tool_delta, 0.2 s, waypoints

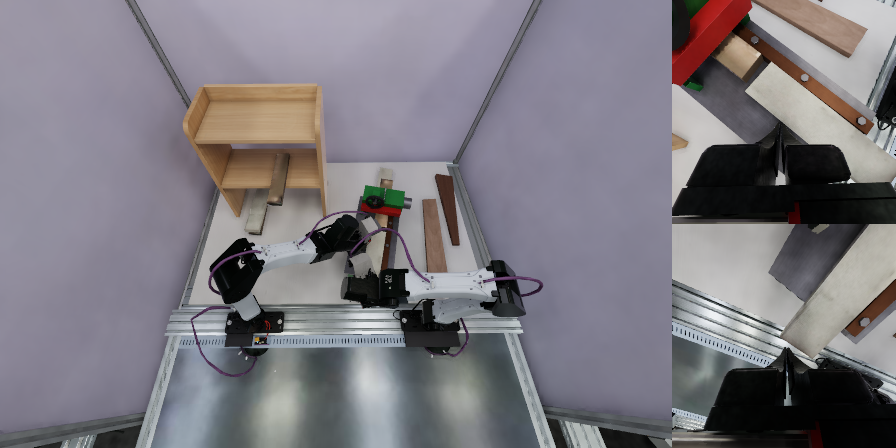R 84 848 244, -21 88 43, 91 1 42, 0. L 94 850 423, 73 58 36, 44 1 -90, 0. Camera 964, -1 85 52, 100 1 0

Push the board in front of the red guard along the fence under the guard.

R515509506497502505500 L511489506500503500500
